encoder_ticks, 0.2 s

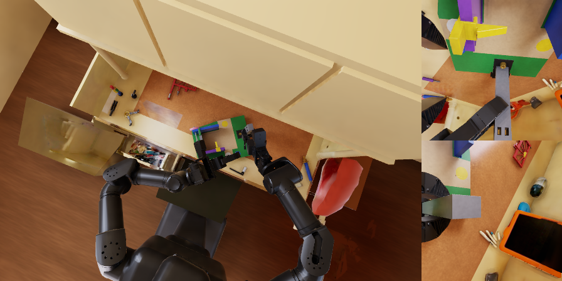R joints 75 -146 -64 -86 -111 25 -12, 633 -63 129, 57 41 -71, 58 -82 -1, 22. L joints -52 38 -71 -121 139 -28 48, 497 -48 117, 58 -57 -59, 39 -44 81, 70. Camera 413 46 1126, 11 4 -99, 38 -93 0
2900,387,1317,1065,785,2337,1907,22,1462,2477,1242,669,3629,1726,2592,70

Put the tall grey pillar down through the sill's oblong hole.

2900,384,1316,1067,780,2338,1902,35,1462,2477,1242,669,3629,1726,2592,70
